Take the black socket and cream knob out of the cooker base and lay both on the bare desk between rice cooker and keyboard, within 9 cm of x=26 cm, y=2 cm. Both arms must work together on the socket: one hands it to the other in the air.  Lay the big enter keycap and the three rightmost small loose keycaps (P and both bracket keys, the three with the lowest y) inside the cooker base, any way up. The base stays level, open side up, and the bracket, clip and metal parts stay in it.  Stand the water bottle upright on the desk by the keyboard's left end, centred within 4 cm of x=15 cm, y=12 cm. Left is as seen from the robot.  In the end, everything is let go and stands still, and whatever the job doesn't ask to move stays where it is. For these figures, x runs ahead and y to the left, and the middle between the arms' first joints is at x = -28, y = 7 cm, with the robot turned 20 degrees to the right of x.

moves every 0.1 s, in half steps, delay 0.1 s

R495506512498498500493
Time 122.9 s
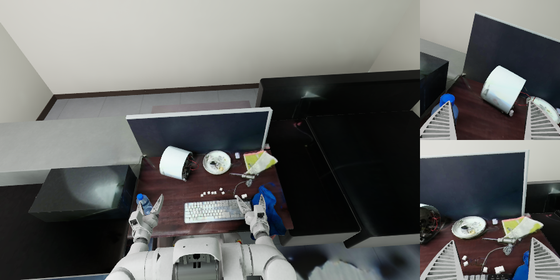C550 R545768374493539592600503506119e533724213 L414763369493535593594470518118e440724206

R491512524498496500493
R479522551496490498488
R468534572492486496492
R459540598492482496488
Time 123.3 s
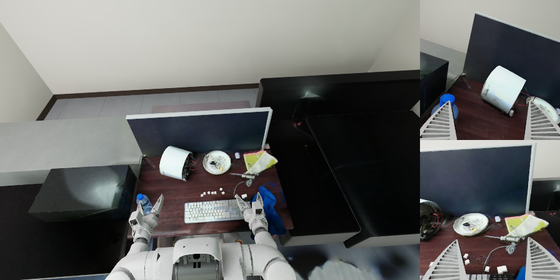C550 R542774381488543589599502512103e537736223 L414763369493535593594470518118e440724206

R454542612492480494493
R454542618492478494489
R452542620490478495492
R452542620490478495488
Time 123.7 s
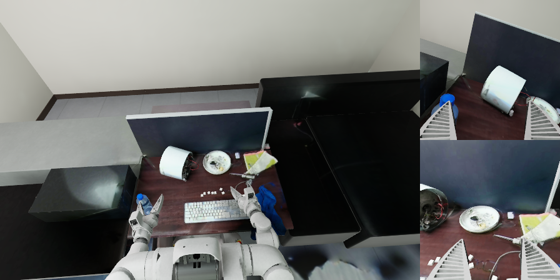C550 R533785402478551583597500526087e546757250 L414763369493535593594470518118e440724206

R452542620490478493493
R454544618490478493488
R456542618490478495492
R458542618490480495488
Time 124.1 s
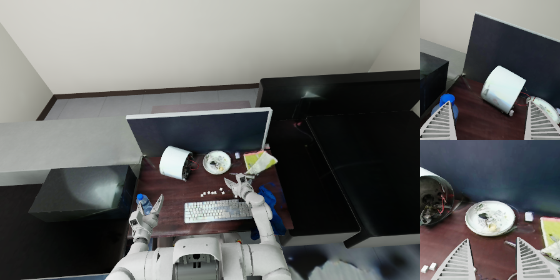C550 R522797424467559574591500541070e553764281 L414763369493535593594470518118e440724206

R460542618490480493493
R458540616492480494500
R462538614494482496500
R465542600494486496500
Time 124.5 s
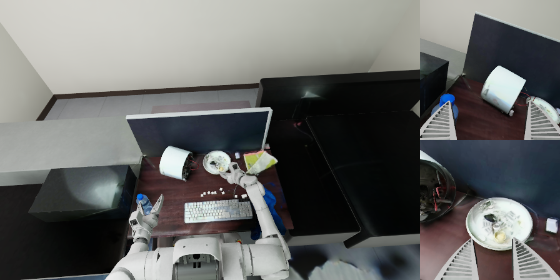C550 R514807441460565565585500552062e555761304 L414763369493535593594470518118e440724206

R467544590496488496500
R468540570498490498500
R469534558498494498500
R478524539
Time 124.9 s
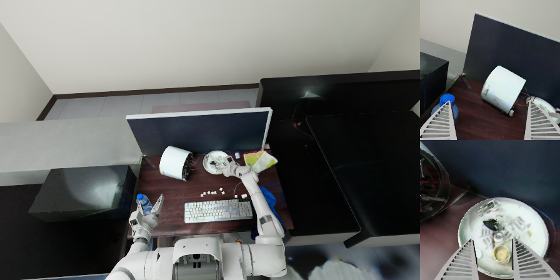C550 R507819457457569558581501559062e551755322 L414763369493535593594470518118e440724206

R483510527500496500500
R491504514
R496498508
R496496504
